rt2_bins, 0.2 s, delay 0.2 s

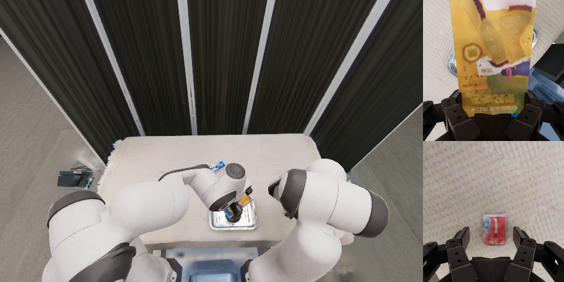R 305 -415 46, 1 3 -100, 95 -32 0, 61. L 256 -82 197, 0 0 -100, -79 -61 0, 75. Camera -84 -8 1099, 63 1 -78, 1 -100 0

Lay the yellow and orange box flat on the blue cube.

0 128 128 125 128 128 128 70 128 128 124 128 128 128 150
